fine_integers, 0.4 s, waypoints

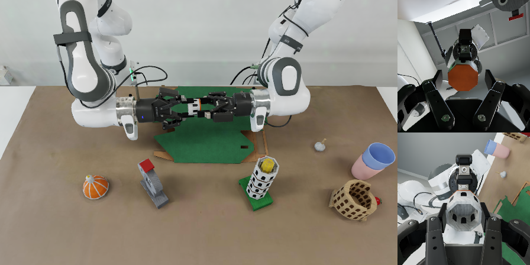R 504 -33 251, -8 100 0, 31 2 -95, 47. L 501 -12 250, 6 -100 -2, 95 5 31, 75. Camera 1045 -31 878, -58 3 -81, 2 100 2
50371,-3300,25057,-15464,-3081,-1868,4731,50092,-1185,24960,13189,10200,-9172,7467

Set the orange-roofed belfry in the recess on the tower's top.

50362,-3313,25015,-15479,-3089,-1865,677,50267,-1143,24942,13135,10112,-9230,7121
